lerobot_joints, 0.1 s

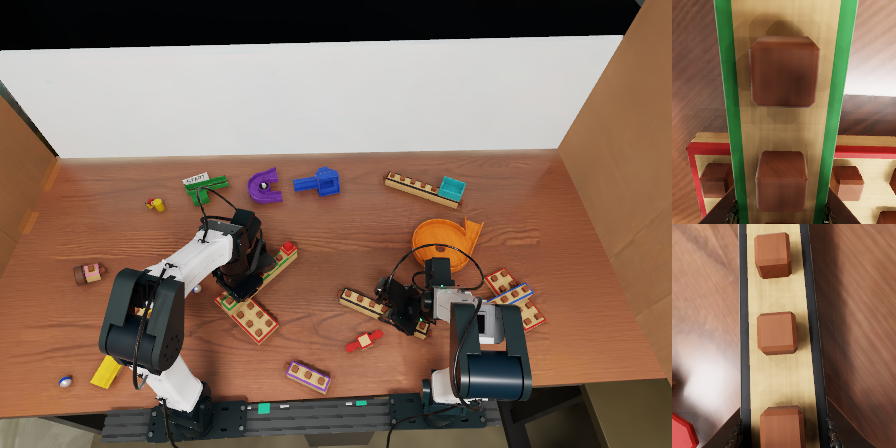R joints -3 82 25 -18 -38 -58, 223 -168 19, 25 58 -78, 89 -46 -5, 32. L joints -18 97 62 -57 -2 26, 270 178 63, -1 5 -100, -70 -72 -3, 32. Camera -150 -30 964, 56 -2 -83, -4 -100 0
{"right_j1.pos": -3.4, "right_j2.pos": 81.6, "right_j3.pos": 24.5, "right_j4.pos": -18.0, "right_j5.pos": -37.6, "right_j6.pos": -58.5, "right_grip.pos": 31, "left_j1.pos": -18.3, "left_j2.pos": 96.6, "left_j3.pos": 62.5, "left_j4.pos": -57.0, "left_j5.pos": -2.3, "left_j6.pos": 25.6, "left_grip.pos": 31}

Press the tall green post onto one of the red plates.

{"right_j1.pos": -4.1, "right_j2.pos": 81.1, "right_j3.pos": 23.1, "right_j4.pos": -15.9, "right_j5.pos": -38.7, "right_j6.pos": -59.2, "right_grip.pos": 0, "left_j1.pos": -17.8, "left_j2.pos": 97.1, "left_j3.pos": 66.0, "left_j4.pos": -58.1, "left_j5.pos": -3.3, "left_j6.pos": 39.1, "left_grip.pos": 0}
